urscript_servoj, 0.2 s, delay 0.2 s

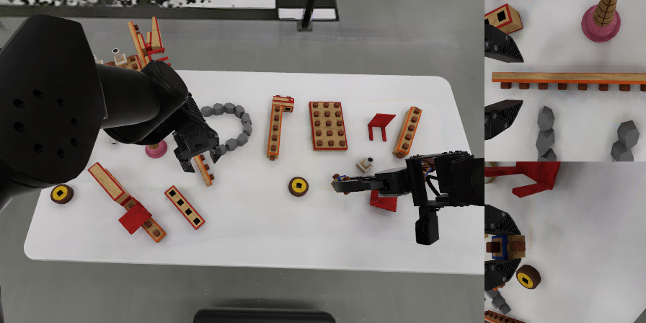R joints -83 -55 112 -91 69 -30 -4, 446 -164 50, 20 57 -80, -37 80 48, 31. L joints 68 167 17 -75 -159 23 30, 495 196 54, 0 0 -100, 47 -88 0, 53. Camera 213 86 740, 39 1 -92, 2 -100 0
servoj([-1.4496, -0.9615, 1.9591, -1.5917, 1.2013, -0.5185, -0.0713]) # right
rq_move(178) # right
servoj([1.1855, 2.9063, 0.3000, -1.3123, -2.7837, 0.4082, 0.5157]) # left
rq_move(124) # left

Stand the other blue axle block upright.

servoj([-1.4078, -0.9973, 1.9312, -1.5732, 0.9231, -0.5403, -0.0053]) # right
rq_move(255) # right
servoj([1.2026, 2.8710, 0.3508, -1.3132, -2.8211, 0.3900, 0.5508]) # left
rq_move(125) # left
